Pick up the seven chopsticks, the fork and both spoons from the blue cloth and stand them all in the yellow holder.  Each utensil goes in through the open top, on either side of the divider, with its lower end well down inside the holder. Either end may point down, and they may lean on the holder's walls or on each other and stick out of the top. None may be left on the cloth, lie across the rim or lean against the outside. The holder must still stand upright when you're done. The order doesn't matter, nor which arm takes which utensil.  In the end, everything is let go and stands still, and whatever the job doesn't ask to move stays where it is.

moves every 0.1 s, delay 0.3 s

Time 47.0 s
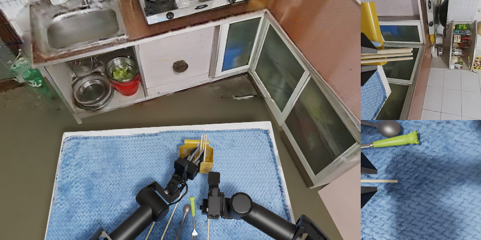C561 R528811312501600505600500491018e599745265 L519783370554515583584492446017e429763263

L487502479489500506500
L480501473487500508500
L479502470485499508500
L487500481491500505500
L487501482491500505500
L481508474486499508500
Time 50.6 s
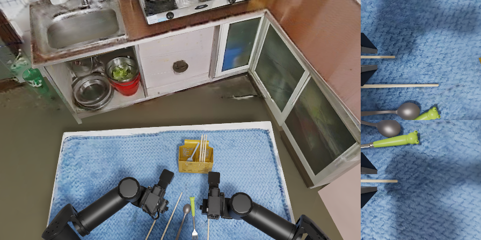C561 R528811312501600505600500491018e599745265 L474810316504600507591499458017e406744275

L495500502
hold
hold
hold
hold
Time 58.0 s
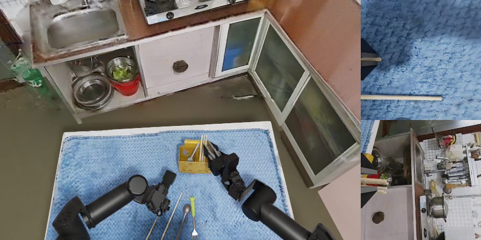C561 R524770372454514588589509545018e605743259 L475824318501600500591499458004e412743281

R505500490498500499500 L500490502501500501496
R511499480497499497500 L501479503
R515499473496499496500 L509469510506500496496
R517498471495500496500e524485480 L511466517510500493496
R514497473496499496500 L511469515509501493496
R515495474496499496500 L512470515509501494496
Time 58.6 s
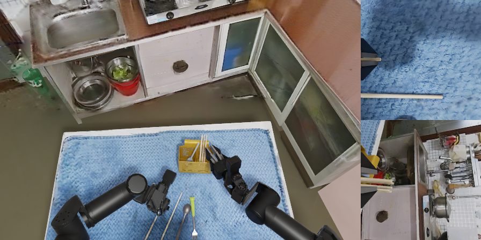C561 R528769365454519587589507545018e611740255 L475817319501600503591501458004e410742281

R516496472495500496500 L514468519511500493496
R517495471495500496500 L516466521511500493496
R511496479497499497500 L511476514507500495496e495492503
R511496479497499496500 L512477515508500495496e496492503
R514497474496500496500 L513473519510501494496
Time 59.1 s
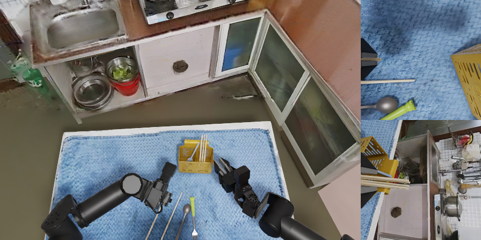C561 R535768350455530584589506545018e621730247 L481803327512597519590497457004e406739280

R517495471496500496500 L517468520511501493496
R511497480497499497500 L511477516508500495496
R506497489 L512478515507500495496
R504498492499500499500 L514473519509500494496
R504499492498500499500 L518468522511501492496
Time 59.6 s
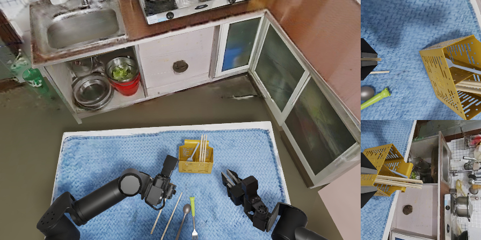C561 R542767338457538582589503546018e627719241 L487792335521592533590495456004e405737282

R503499494 L513477515508501494496
R503499494 L513477515508500495496
R503498493499500499500 L516473519509500494496
R504499492 L519469522511501493496
R503499495 L513477516508501495496
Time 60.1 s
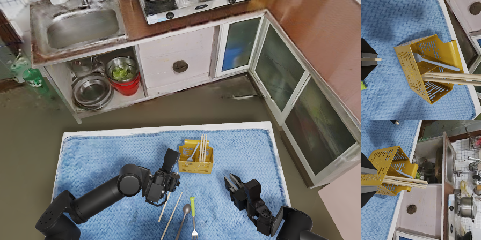C561 R543766335457541581589503546018e629714239 L493781343529584546589493455004e405736282

R504499494499500499500 L514477514507501495496e507504502
R504499492498500498500 L516473519509501493496e509505503
R504499492 L519471521510501492496
R503499495 L512480514507500495496
R503500495499500499500 L513479514507500495496
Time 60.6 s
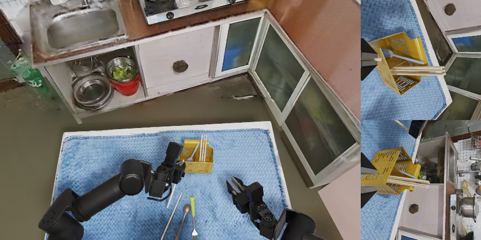C561 R545766331458544580589502546018e630710237 L501769353538572558588491453004e408736284

R503500493 L516473519510500494496
R503500493499499499500 L518469521511501493496
R503500495 L513478514507501495496
R502500495499500500500 L512478515507500495496
R502501494 L515473519509501493496
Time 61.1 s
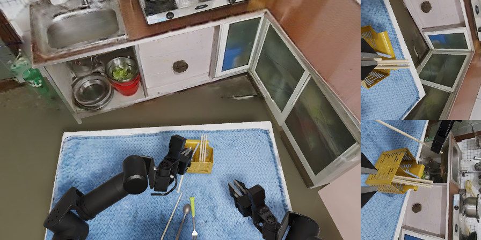C561 R547766328458545579589501546018e631706236 L508758361545558568587490451004e411737286

R503501494499500499500 L517469521510501493496
R503501496 L512478515507500495496
R502500495 L513477513508500495496e512505503
R502500494499500499500 L513475515509501494496
R503501495 L514475514507501494496
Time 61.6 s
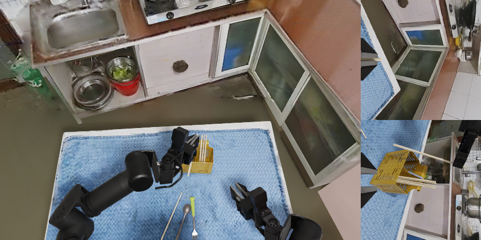C561 R548766326459547578589500546018e632703234 L514747370550544575586489450004e415737288

R502500496 L510480513506500496496
R501500497 L507486507504500497496
R501500497499500500500 L505489504503501497496
R501500497 L506487504504501497496
R501500497 L506487504503500497496
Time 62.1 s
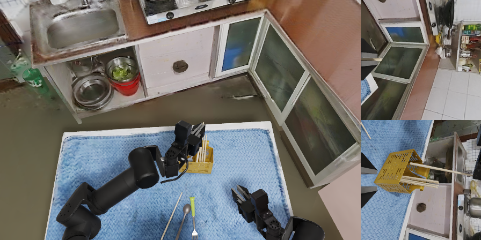C561 R549766323459548578589500546018e632700234 L519738376553531579585488448004e419738289

R501500498499500499500 L505488502503500498496
R501500498 L504489502503501498496
R501499499 L504490502502501498496
L504491502
R501499499 L504490502502500498496
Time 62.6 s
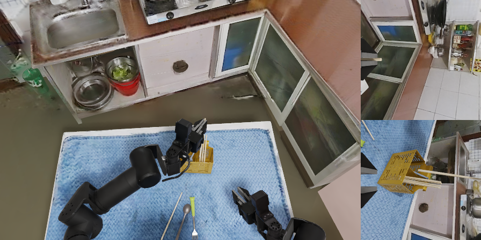C561 R549767322460550577589500546018e632699233 L520734378554525580584488447004e421738290

L503490502503500498496
L503494501
L503497500
L503498499
L502498499
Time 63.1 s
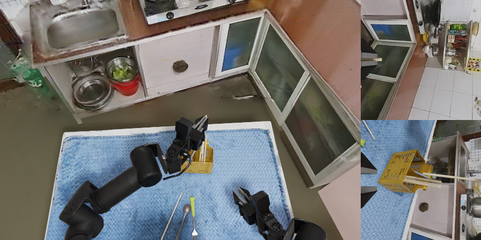C561 R550766322460550577589500546018e632698233 L521731379554522581584488447004e421738290

L502497499
L502497499
L502498499
L501498499
hold
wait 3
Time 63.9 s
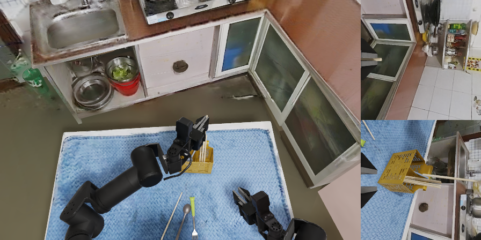C561 R550766322460550577589500546018e632698233 L521730379555521581584488447004e421739290

L500514498
L500529495502500500496
L500530494
L499532494
L499533495501500500496
L499542493
L499542492500500501496
L499540492502499501496e504519481
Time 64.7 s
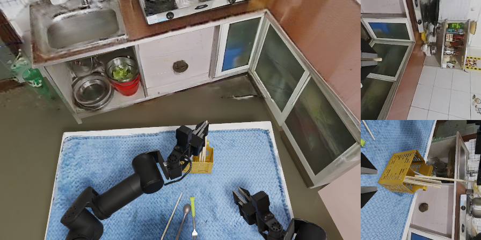C561 R550766322460550577589500546018e632698233 L522741377555518582584489446004e421744285

L499540492e505519482
L501540491500500500496
L500539493
L500529494
L500522495500500501496
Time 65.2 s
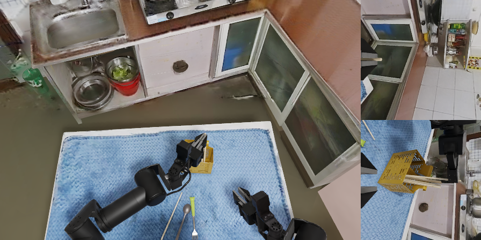C561 R550766322460550577589500546018e632698233 L521759374554515583584491446004e422751278

L500520496
L501520495500500500515
L501509497499500500515
L501502498500500500512
L500502499
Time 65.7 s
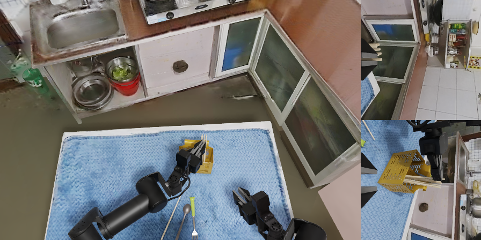C561 R550766322460550577589500546018e632698233 L521770372554514583584492446006e423754275

L500502499
L500503499
L500502499
L495505490493500504500
L489508481487499507500
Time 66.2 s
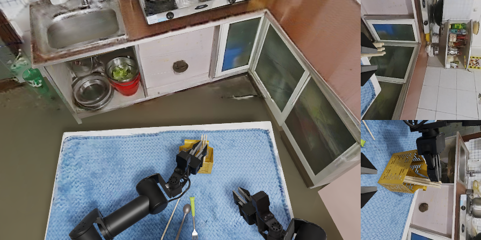C561 R550766322460550577589500546018e632698233 L521770372554514583584492446018e422754274

L486506479486499508500e483495496
L486508479486500509500
L486513478485499509500
L486514480484499509500
L487513481484499508500
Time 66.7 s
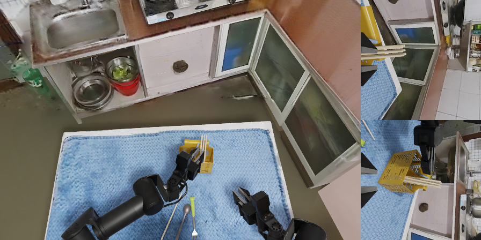C561 R550766322460550577589500546018e632698233 L516776363550538578585491449018e418753274

L486513483485499509500
L487515482485499509500
L488515483485499508500
L488516483485499509500
L488517484485499509500e513502506
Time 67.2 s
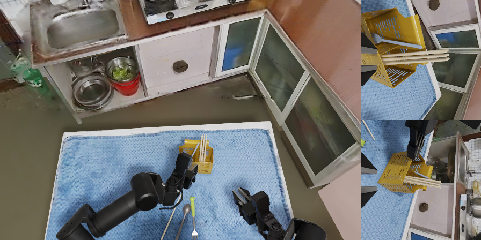C561 R550766322460550577589500546018e632698233 L509786351539568562588493453018e417751276

L489517484484499508500e515502506
L489519483484498508500
L488520483484498509500
L489520483484499509500
L494512491491500505500
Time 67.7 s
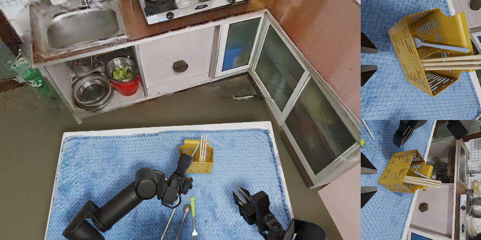C561 R550766322460550577589500546018e632698233 L502796341524588540590495456018e422750279

L495510493492500505500
L493512490490499506500
L494513490490499505500e501489512
L496507495495500503500e496488511
L494506499497500504500
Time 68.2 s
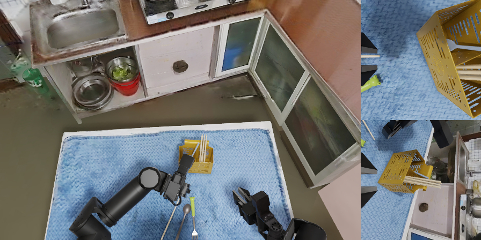C561 R550766322460550577589500546018e632698233 L498804334512597521591498458018e426749283

L495507497495499503500
L496507496495499503500
L497505497496500503500e498488510
L499504497497500502500e497486512
L495504500498500503500
